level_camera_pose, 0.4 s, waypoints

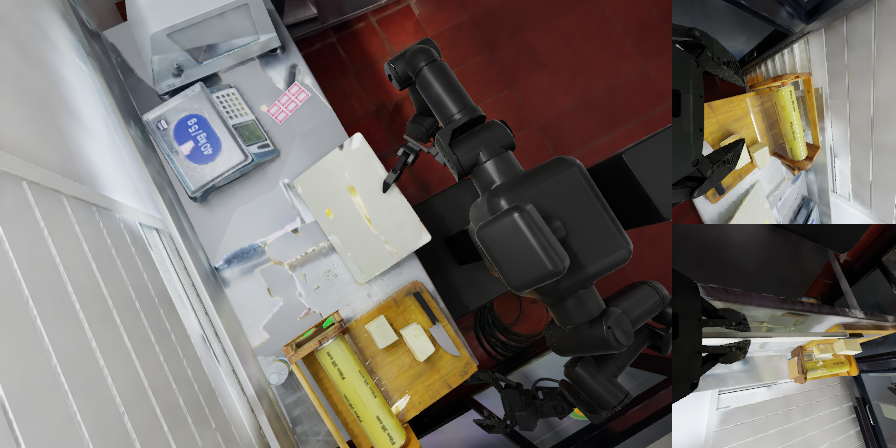R 170 1376 346, -53 34 -77, -31 -93 -19, 15. L 351 1201 -298, -78 60 -16, -22 -3 98, 95. Camera 1454, 0 99 16, 100 0 0
R542844336447534423469407481015 L588800175422560484478497598095

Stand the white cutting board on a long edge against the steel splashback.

R517840324445532423471406482000
